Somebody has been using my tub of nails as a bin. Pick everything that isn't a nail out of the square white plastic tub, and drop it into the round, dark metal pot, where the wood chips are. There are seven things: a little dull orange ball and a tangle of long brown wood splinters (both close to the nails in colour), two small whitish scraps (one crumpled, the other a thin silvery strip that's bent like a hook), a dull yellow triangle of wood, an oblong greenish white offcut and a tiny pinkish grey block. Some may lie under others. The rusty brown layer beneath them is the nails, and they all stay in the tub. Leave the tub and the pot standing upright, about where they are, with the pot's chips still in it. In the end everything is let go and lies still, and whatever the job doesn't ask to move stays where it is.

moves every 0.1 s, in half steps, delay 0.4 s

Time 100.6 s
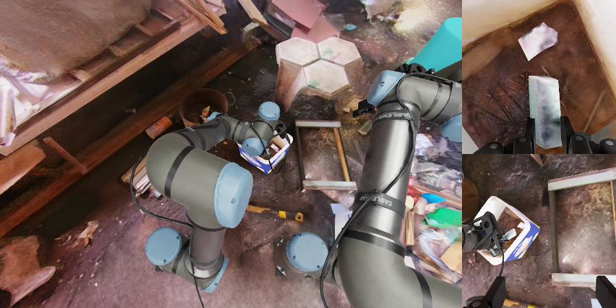C561 R606657369469591527594534495087 L534744386503600502539501408027

L498404500
L498430500
L498450502
L498478500
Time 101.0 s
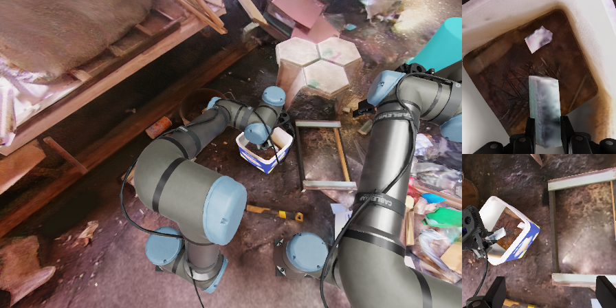C561 R606657369469591527594534495087 L533726386500600500539500408027

L500488502
hold
hold
hold
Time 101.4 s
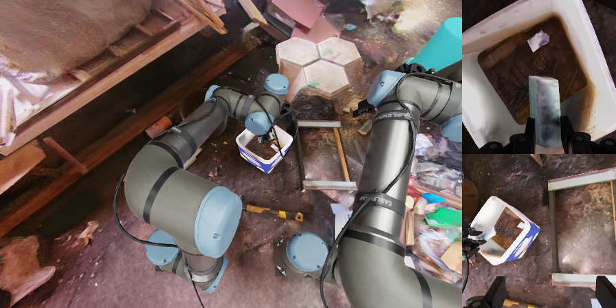C561 R606657369469591527594534495087 L533714386500600500539500408027

hold
L491492507
L484486515
L465470533
L453460544
L429454565
L418456576
L405470589
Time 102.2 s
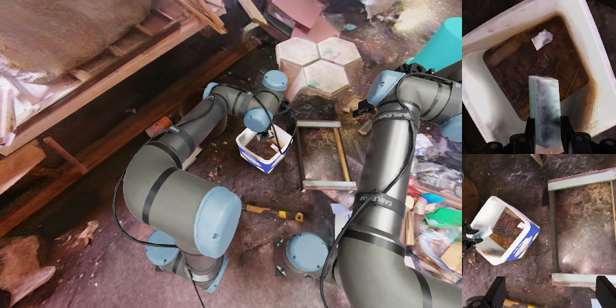C561 R606657369469591527594534495087 L531712387500600500539500408027

L402484591
L398496594
L398498594
L398506592
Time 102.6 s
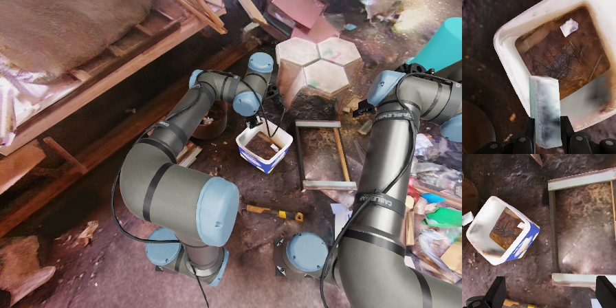C561 R606657369469591527594534495087 L518704399500600500539500408027

L400508593
L405530587
L409548585
L425584569
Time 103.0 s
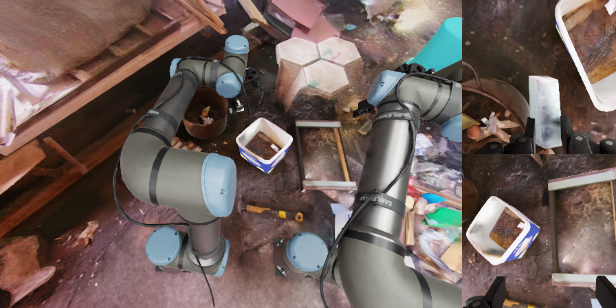C561 R606657369469591527594534495087 L500702416500600500539500408027

L440604556
L465616531
L478614520
L489596509
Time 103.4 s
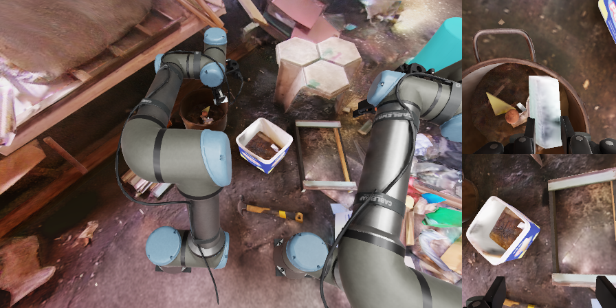C561 R606657369469591527594534495087 L483708432500600500539500408027

L491580507
L494554503500500500524
L496538502500500500524
L498518500500500500524
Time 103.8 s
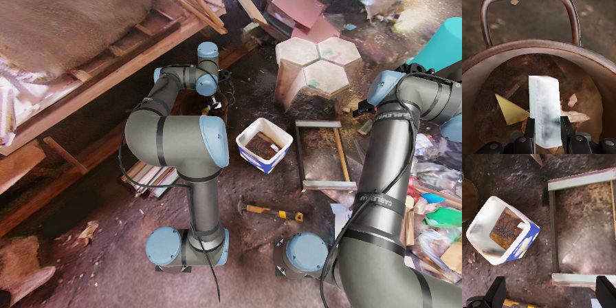C561 R606657369469591527594534495087 L476728438500600500539500408027

L498510500500500500517
L498504500
hold
hold
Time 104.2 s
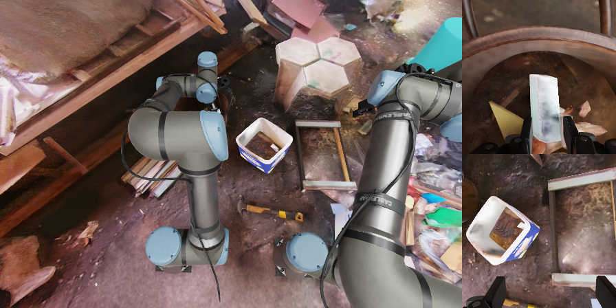C561 R606657369469591527594534495087 L475737439500600501539500408040

hold
hold
hold
hold
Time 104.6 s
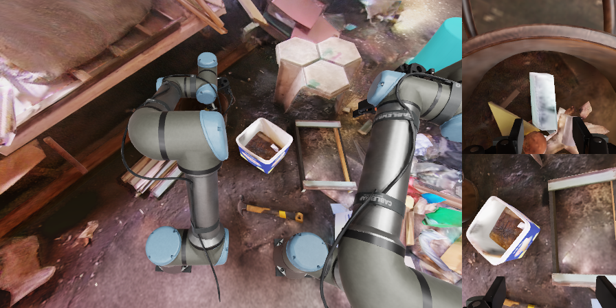C561 R606657369469591527594534495087 L475737439500600501539501408051

hold
L504486496500502498500
L507472495
L518438486501506492500
L526414482503508488500
L548390463506512482500
L561386450508512483500
L586402428508514481500
L599422419508516481500
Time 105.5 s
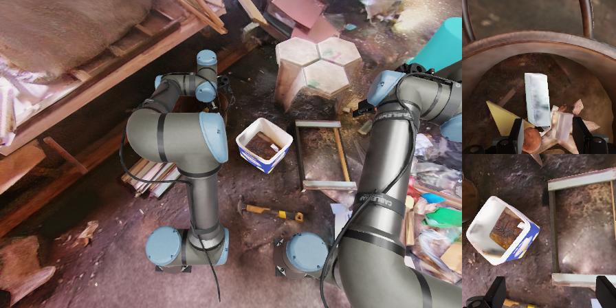C561 R606657369469591527594534495087 L477732437503600500537499407051

L610456408508516479494
L612474407510516479494
L616492403510516479492
L616494403512516479500
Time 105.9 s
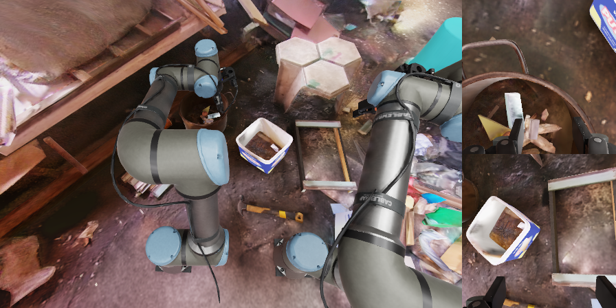C561 R606657369469591527594534495087 L489713428515599504529499404051

L618508409510514479500
L619522413512514481500
L617550433510512483500
L614570447510512485500
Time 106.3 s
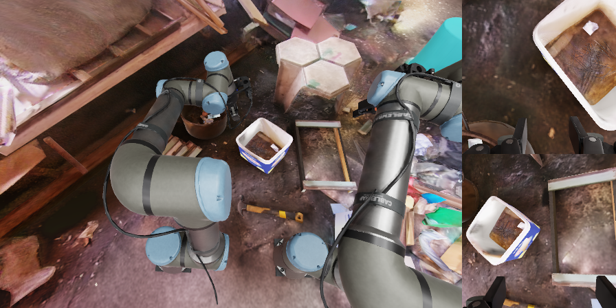C561 R606657369469591527594534495087 L509709411528596507519502402044

L593588475507508487500
L578592488505508490500
L554580501503504494500
L544568502
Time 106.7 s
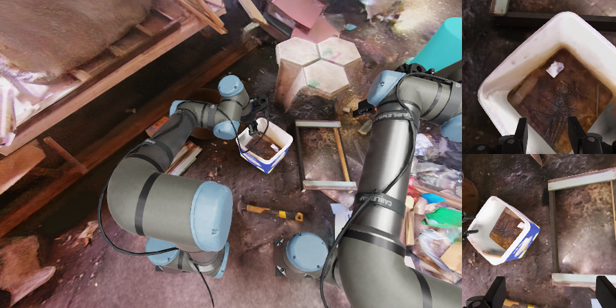C561 R606657369469591527594534495087 L530715396540591511511507401043

L526546505
L518532504
L508514501
L504504500
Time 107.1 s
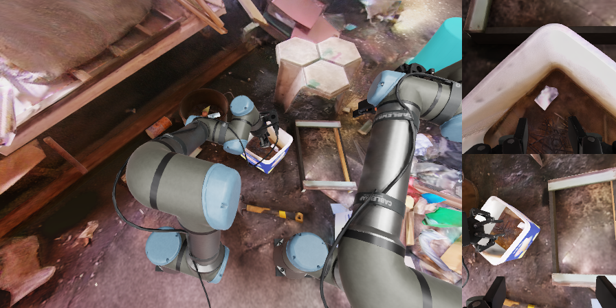C561 R606657369469591527594534495087 L543731394546588512508510401043

hold
hold
hold
L506506501
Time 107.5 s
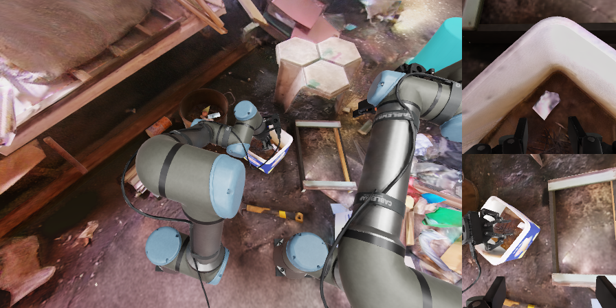C561 R606657369469591527594534495087 L546736395546588512508509401043

L510514501
L516528504
L520536504500500498500
L521540506
L522536504
L518532504500500498500
L516526504
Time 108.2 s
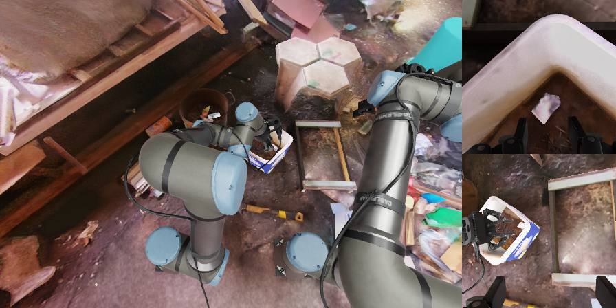C561 R606657369469591527594534495087 L548740395546588512508509401043

L514522503
L512518501
L508512503
L506508503
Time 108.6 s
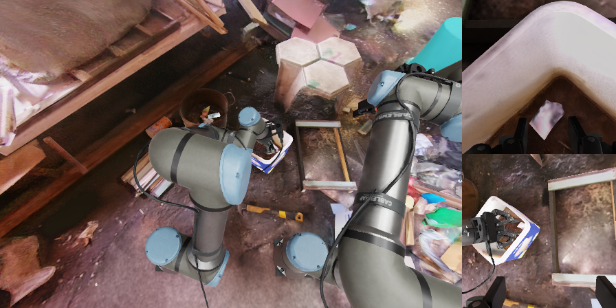C561 R606657369469591527594534495087 L551746396547587512508509401043

L502504500502504504500
L496502498501510510500
L493500493502516516494
L491496491502518518494
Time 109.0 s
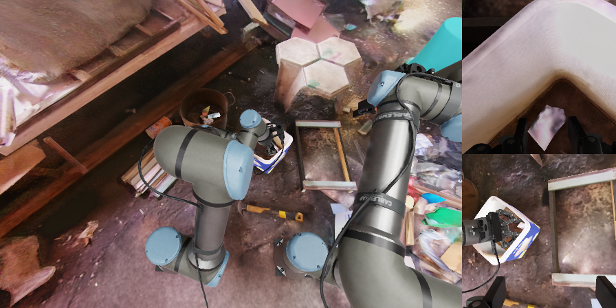C561 R606657369469591527594534495087 L553749396547587512508509401043

L491496489502520518492
L489496491500520520500
L491496493500520518500
L493496493501516514500
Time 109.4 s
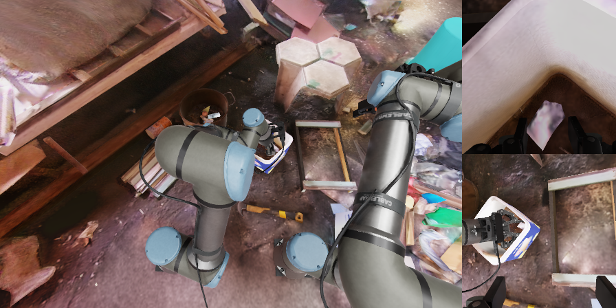C561 R606657369469591527594534495087 L552750395542590510501510401040

L496498496501510508500
hold
hold
hold
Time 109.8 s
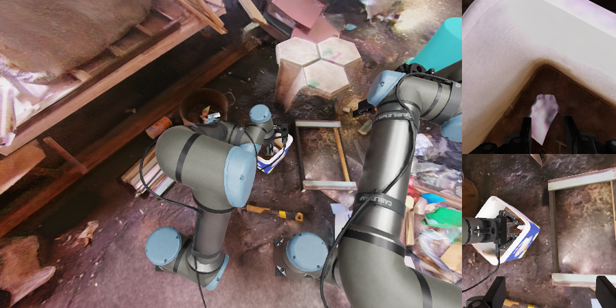C561 R606657369469591527594534495087 L550750394532595505487510401035

hold
L504496500504512498500
L506496499510524497500
L506494501510522497500
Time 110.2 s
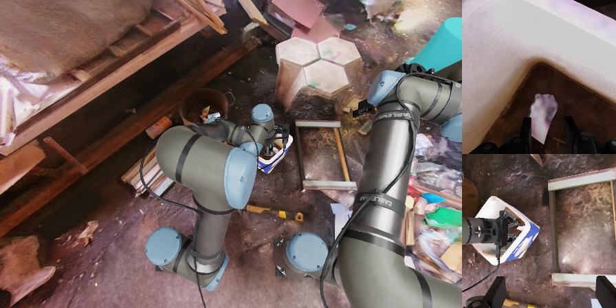C561 R606657369469591527594534495087 L550750393529596505484510402035

L502496498506510499500
L500496500502502500485
L500498500500500500485
L498500500500500500465
L500500500500500500479
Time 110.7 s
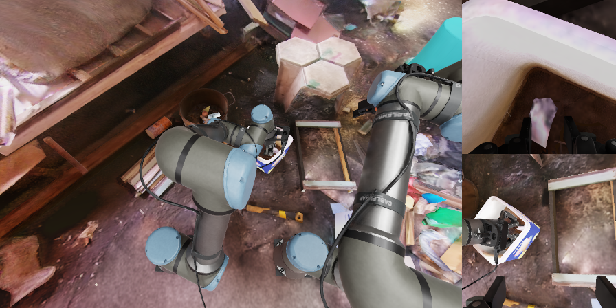C561 R606657369469591527594534495087 L551749393531595506474514405035

L500500500500500500481
L500498500500500500484
L496492500500500500484
L494484499500500500484
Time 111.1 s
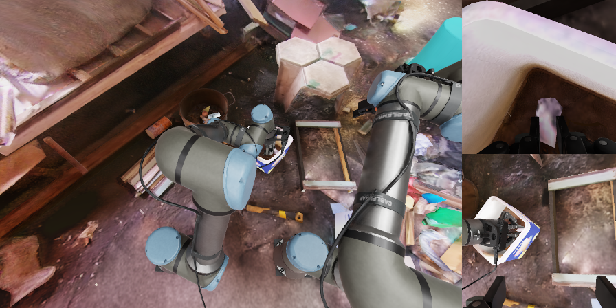C561 R606657369469591527594534495087 L551749393531595506474515405018

L488468499
L484456496
L478434496
L474422495
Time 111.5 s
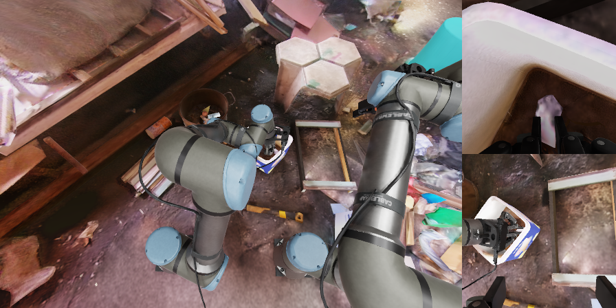C561 R606657369469591527594534495087 L550748393531595506473515405016

L470402495
L466394495
L466394495
L468404495
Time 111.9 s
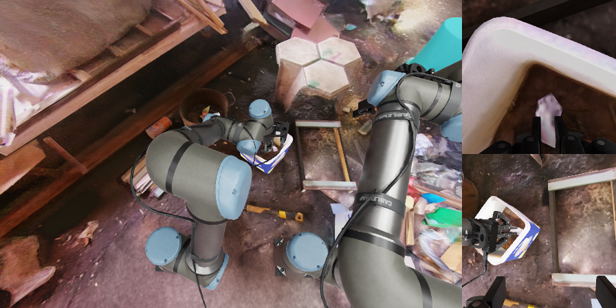C561 R606657369469591527594534495087 L547739392531595506473514405016

L478430498
L484452498
L492480499
L496490500
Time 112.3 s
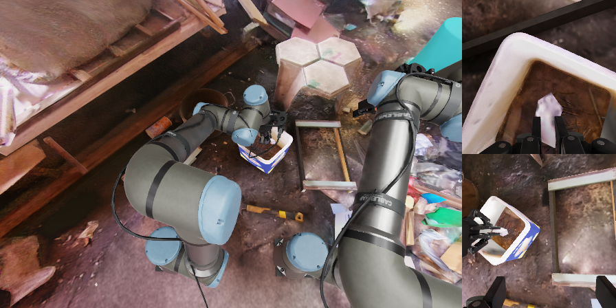C561 R606657369469591527594534495087 L541721391531595506473514405016

hold
hold
L491494509498494502490
L480490516496488504490
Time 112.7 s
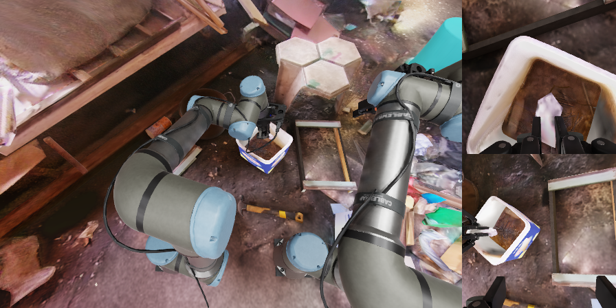C561 R606657369469591527594534495087 L539713391531595506473515405016

L452480535493482507490
L433476546491480511490
L407474567491476513490
L396476576491474513490
L383486587491472513490
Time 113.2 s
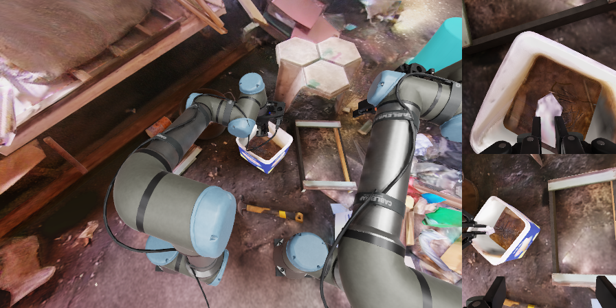C561 R606657369469591527594534495087 L536711393529595506478513403016

L383494587491472513490
L383502587492472515490
L383504585492470515490
L383514585494470516490
